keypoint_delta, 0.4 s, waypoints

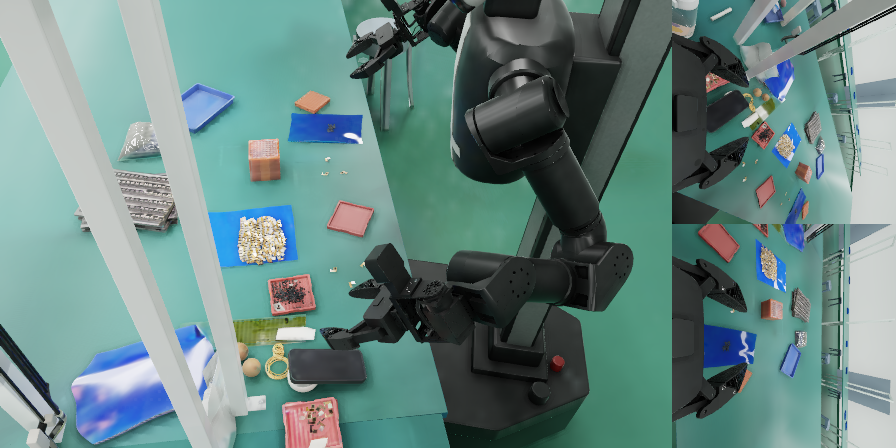R 26 847 1388, -82 57 -6, -9 -3 100, 92. L -9 864 594, -69 58 43, 54 2 84, 92. Camera 1083, 0 73 69, 100 0 0

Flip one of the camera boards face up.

R497509496508512538508511444 L501509516489510461533509545
